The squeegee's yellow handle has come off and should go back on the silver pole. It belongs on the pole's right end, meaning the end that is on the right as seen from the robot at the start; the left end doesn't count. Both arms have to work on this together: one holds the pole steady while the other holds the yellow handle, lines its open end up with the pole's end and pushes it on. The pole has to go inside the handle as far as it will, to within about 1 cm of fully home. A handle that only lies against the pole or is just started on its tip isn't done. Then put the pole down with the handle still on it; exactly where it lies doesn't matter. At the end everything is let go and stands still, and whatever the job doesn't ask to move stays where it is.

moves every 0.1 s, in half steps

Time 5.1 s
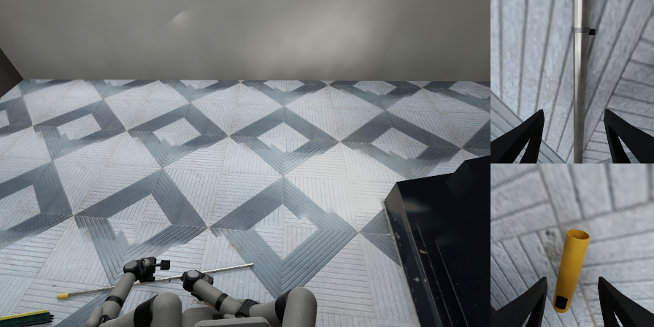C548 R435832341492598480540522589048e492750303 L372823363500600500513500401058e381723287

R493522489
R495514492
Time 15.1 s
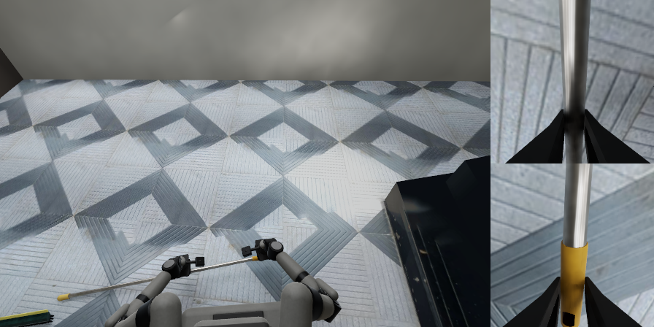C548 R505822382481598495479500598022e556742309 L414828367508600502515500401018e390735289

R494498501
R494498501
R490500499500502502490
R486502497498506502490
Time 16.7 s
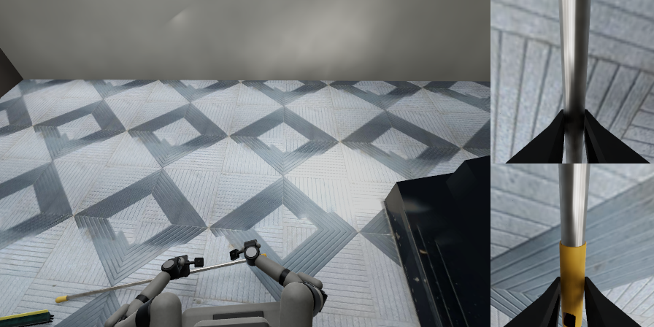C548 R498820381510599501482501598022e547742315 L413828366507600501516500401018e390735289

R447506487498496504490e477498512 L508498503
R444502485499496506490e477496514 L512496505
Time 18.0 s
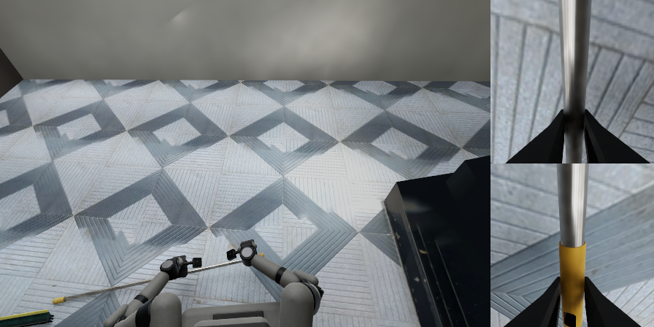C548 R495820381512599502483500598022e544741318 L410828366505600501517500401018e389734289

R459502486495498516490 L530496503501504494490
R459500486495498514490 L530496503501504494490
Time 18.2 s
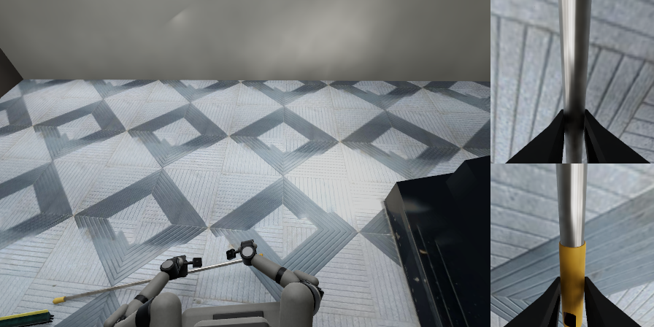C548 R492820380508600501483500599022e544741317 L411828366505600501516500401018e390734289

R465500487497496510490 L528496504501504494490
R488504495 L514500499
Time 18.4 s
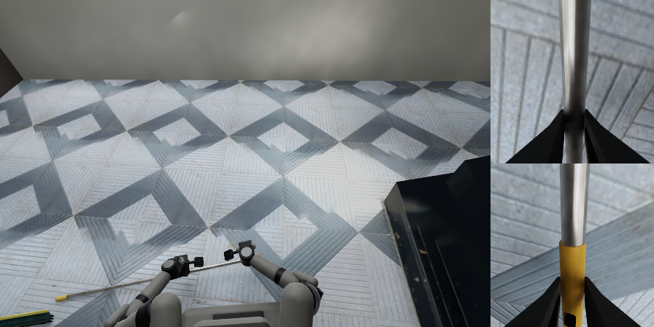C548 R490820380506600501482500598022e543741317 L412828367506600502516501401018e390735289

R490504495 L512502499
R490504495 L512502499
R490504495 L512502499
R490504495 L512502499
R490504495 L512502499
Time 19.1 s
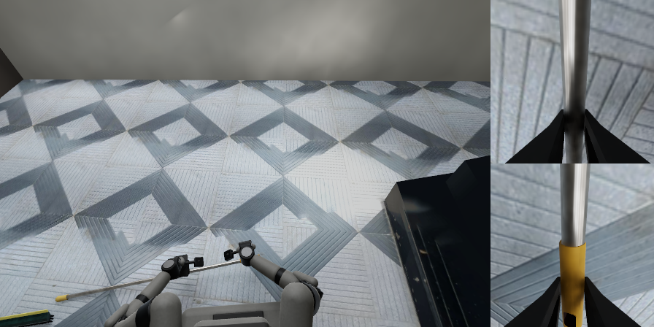C548 R490820380505600501482500598022e543742317 L412828367506600502516501401018e390735289

R492502495 L512500499
R494500497 L512500499
R494510497498502502490 L512506499
R494520497 L512510499498502500490
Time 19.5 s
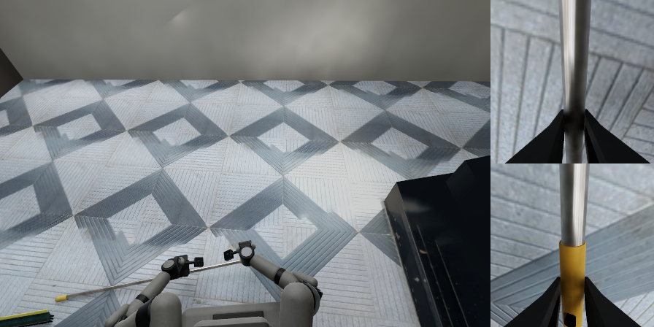C548 R489821380505600500482501598022e543742317 L412829366506600502516501401018e390735289

R494536497498502504490 L512522499498502502490
R498548496 L510528499498502504490
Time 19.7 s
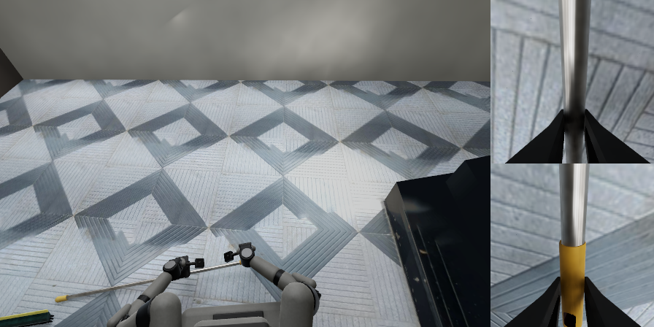C548 R489826379504600499483501598022e541743316 L412831366504600500516500401018e391736290

R496550498499500506490 L510530499499502506490
R500548500499500506490 L510528501499502506490
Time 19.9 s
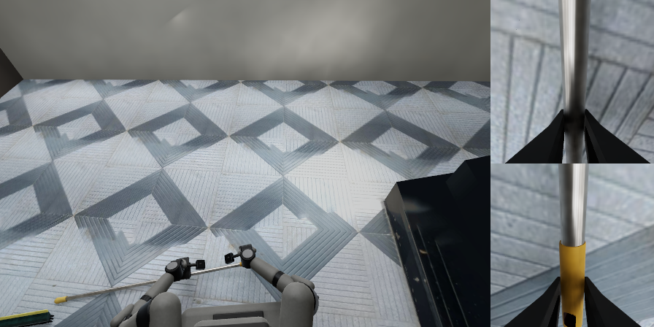C548 R490831379502600499482502598022e540745315 L412835365502600499516499401018e393738291

R502538502 L512520503
R504528504 L510512505500502504490
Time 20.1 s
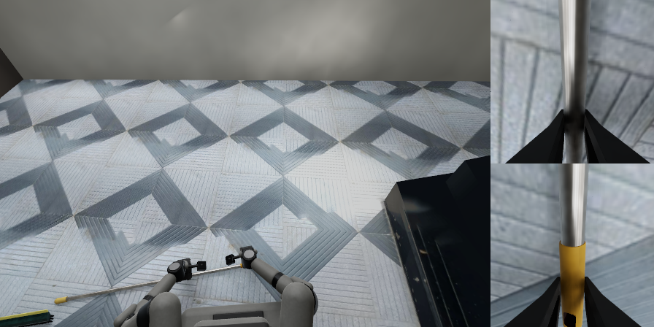C548 R490834379501600498482502598022e538746315 L413837365501600499516499401018e395739291

R504516504502500502490 L509506507
R506512503 L511502507
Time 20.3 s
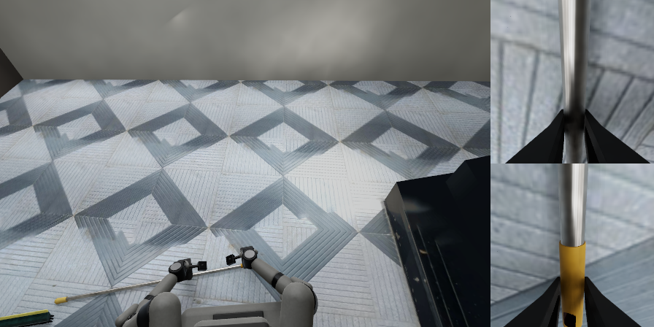C548 R490835379500600499482501598022e538746315 L413838365500600499516499401018e395740292

R504506502 L506500505
R504506500 L506500501
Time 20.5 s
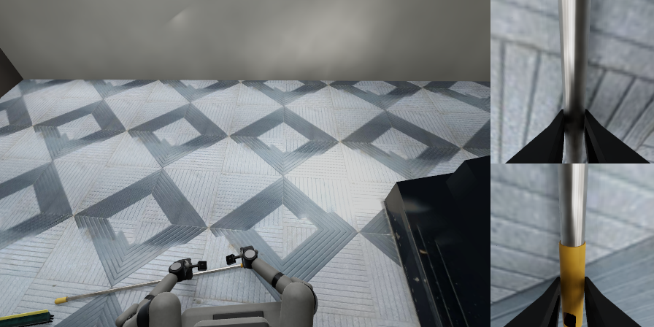C548 R490835379500600499482501598022e538746315 L413838365500600499516499401018e396740292

R504504500 L506498501
R504504500 L508498501
R506504499 L508498501
R506504499 L508498501
R504504500 L508498501
R506504499 L508498501
R506504499 L506498501
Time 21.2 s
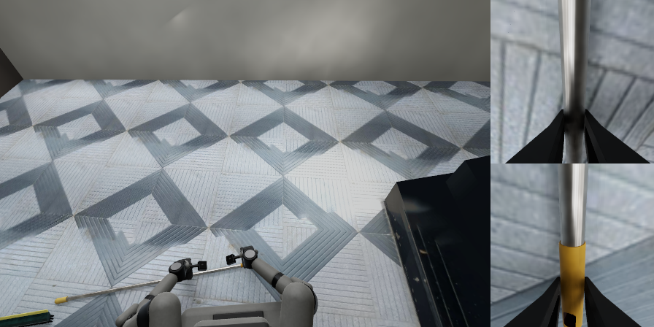C548 R490835379500600499482501598022e538746315 L413838366500600499516499401018e396740292

R504504500 L506498501
R506504499 L506500501
R506504499 L506498501
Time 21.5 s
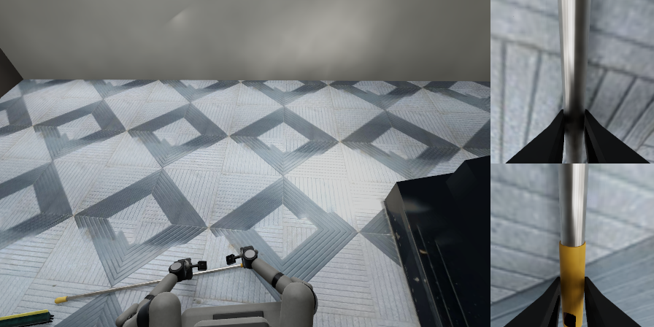C548 R490835379500600499482501598022e538746315 L413838366499600499516499401018e396740292

R504504500500502500534 L506498501500502500538
R504504500500502500534 L506500501500502500538
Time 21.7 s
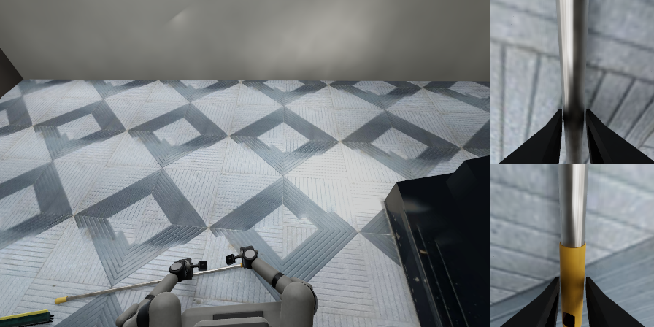C548 R489835379499600499482501598035e538747315 L415838365500600499515499401033e396740292

R506506499500502500530 L504498502500500500532
R516506501500502496510 L482498504500496502511
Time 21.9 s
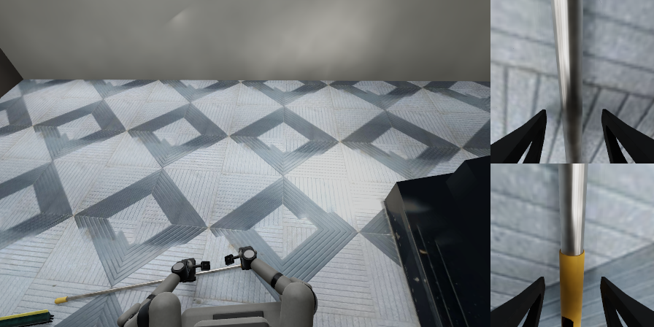C548 R488835379498600499482501598053e537747315 L417838366502600500513499401054e396740292

R520506500 L476498502
R518504500 L476498500
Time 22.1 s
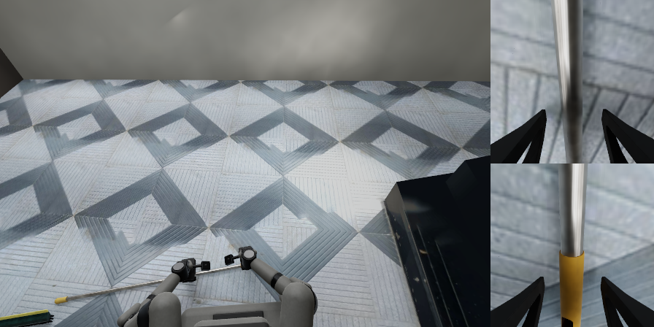C548 R488835379498600499482501598054e537747314 L418838366502600500513499401054e396740292

R518504502 L474498500
R520490502 L474484500
R520474502 L476468500
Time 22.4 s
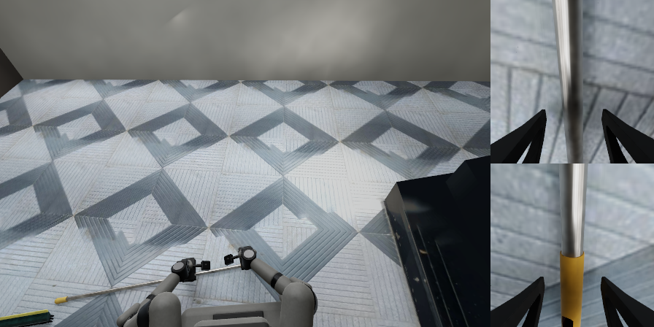C548 R486834379497600499482501598054e538747314 L418836366502600500513500401054e395740292

R522446502 L474440500500496504500
R530430503501502494500 L470422499499496506500
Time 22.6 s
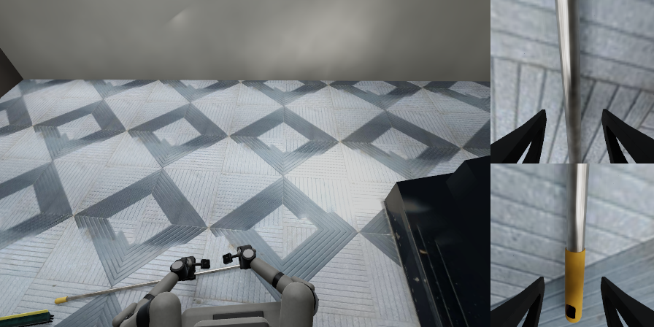C548 R486828378496600498481501598054e541745314 L418830366502600500512500401054e393737291

R533418509501504494500 L468412501499496506500
R533416509501504494500 L468410503501494506500
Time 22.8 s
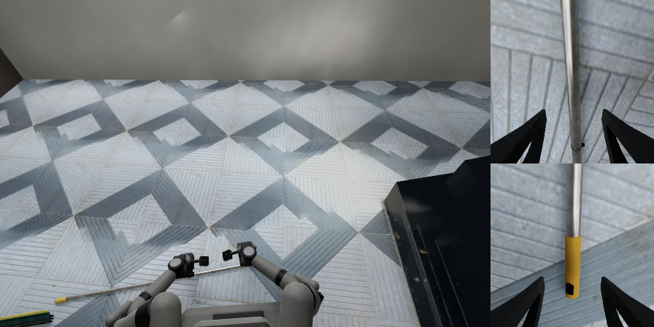C548 R486819379496600498481501598054e544743315 L418821366502600501512500401054e389732291

R531438505501504494500 L470432499498494504500
R529458506501504494500 L472452496498494504500
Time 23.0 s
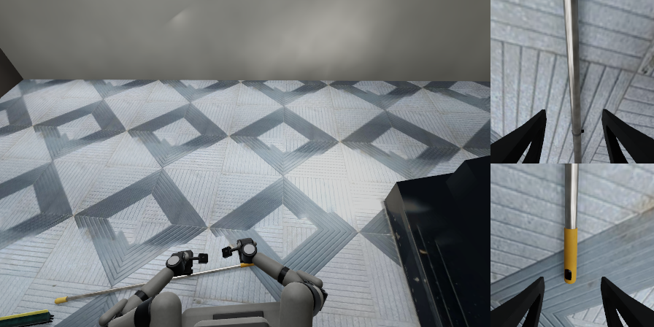C548 R487812379496600499481500598054e547740316 L418815366502600501512500401054e387729290

R528484502499504494500 L474476498498494504500
R526498502499504494500 L474490500498494504500
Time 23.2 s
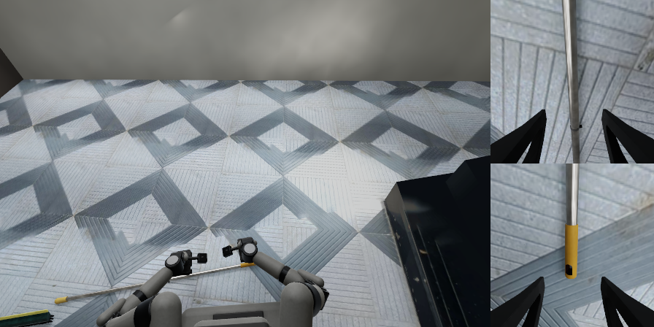C548 R487811379496600499481500598054e548740317 L417813366502600500512500401054e386728290

R522504502499504494500 L476496500498494504500
R522506502499504494500 L478498500498496504500
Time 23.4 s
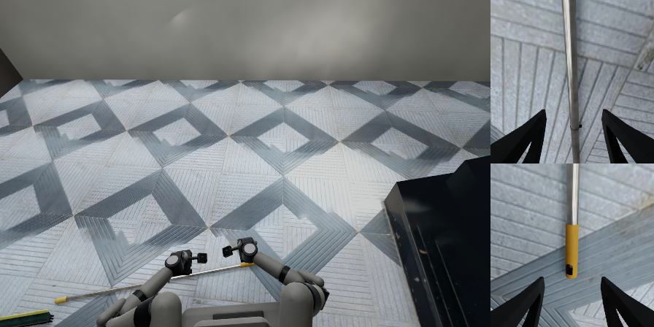C548 R487811379497600499481500598054e548739317 L417813366502600500513500401054e386727290

R522504502499504494500 L476498502500496504500
R522504504499504494500 L476496502500496504500
R522504504499504494500 L476498502500494504500
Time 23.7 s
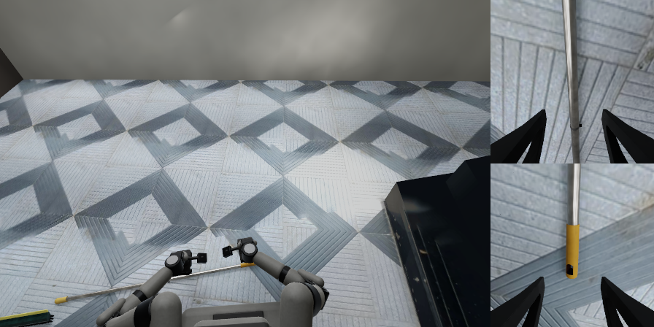C548 R487811379497600499481501598054e548739317 L417813366502600500513500401054e386727290

R522504504502504496500 L478498500498494504500
R522504504501504494500 L478498500
R522504504499504494500 L476498502500496504500
R522504504499504494500 L476498502500496504500
R523504506502504496500 L478496502500494504500
R522504504502504496500 L478498502498494504500
R522504504502504496500 L478498502
R523504506499504494500 L476498502
R523504506501504494500 L478498502
R520504504502504496500 L478498502
R522504504502504496500 L478496502
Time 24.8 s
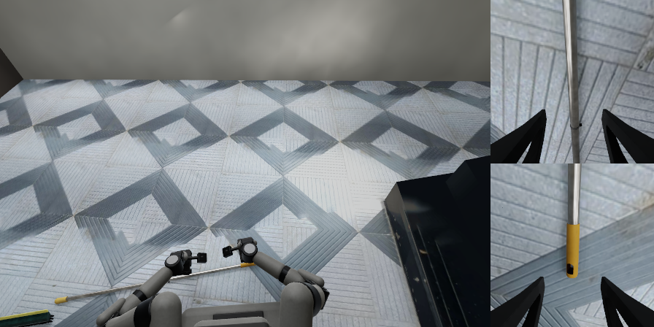C548 R487810379497600499481501598054e548739317 L417813366501600500513500401054e386727290

R522506504500504496500 L482498502
R523504506500504496500 L486498501
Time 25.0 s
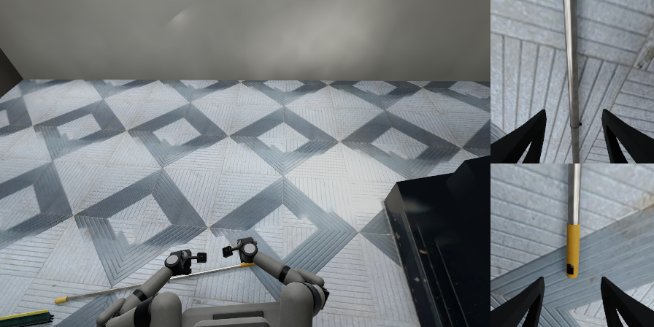C548 R487810379497600498481501598054e548739317 L417812366501600500513500401054e386727290

R522504504501504494500 L486498501
R520504504501504494500 L486498501
R523506506501504494500 L486498501
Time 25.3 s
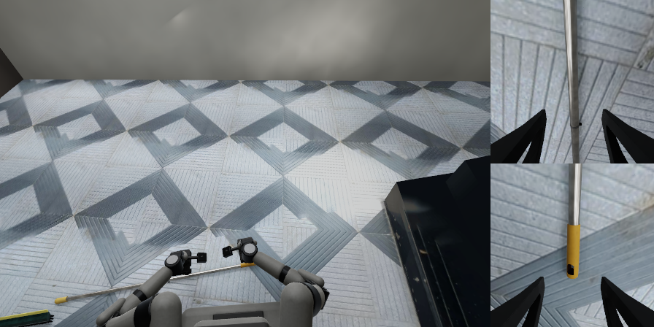C548 R487810379497600498481501598054e548739317 L417812366501600500513500401054e386727290

R522506504502504496500 L486500501
R522504504502504496500 L490500501
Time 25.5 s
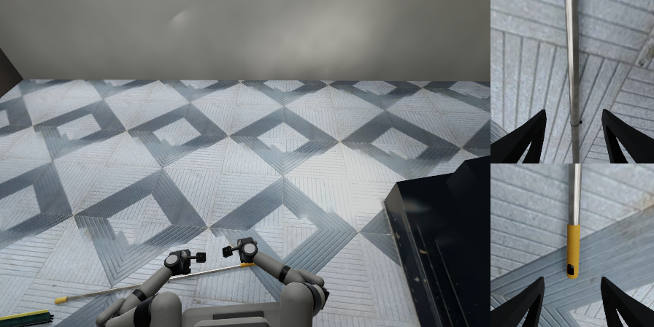C548 R487810379497600498481501598054e548739317 L416812366501600500514500401054e385727290

R523504506501504494500 L494500501
R523504508501504494500 L496500500
R523504506501504494500 L496500500
R522504504502504496500 L496500500
R522504504502504496500 L496500498
R523504506501504494500 L496500498
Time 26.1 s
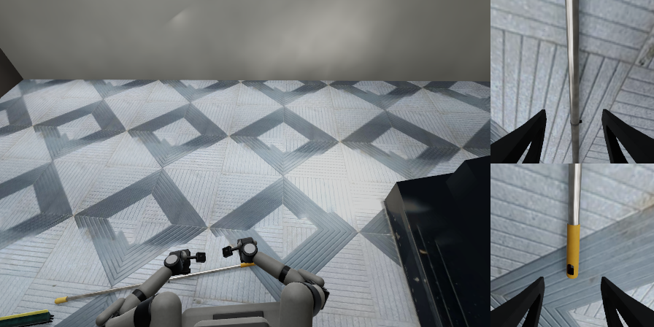C548 R487810379497600498481501598054e548739317 L415812366500600500514500401054e385727290

R523504506501504494500
R523504506501504494500
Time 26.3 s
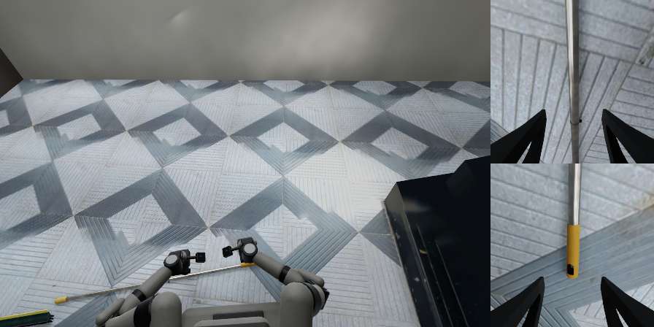C548 R487810379497600498481501598054e548739317 L415812366500600500514500401054e385727290

R522506504502504496500
R522506504502504496500
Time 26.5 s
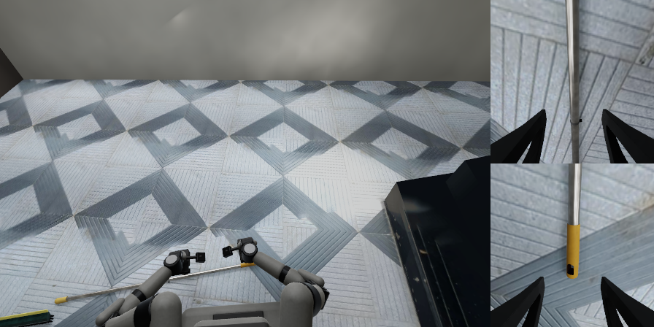C548 R487810379497600498481501598054e548739317 L415812366500600500514500401054e385727290

R523504506501504494500
R523502508501504494500
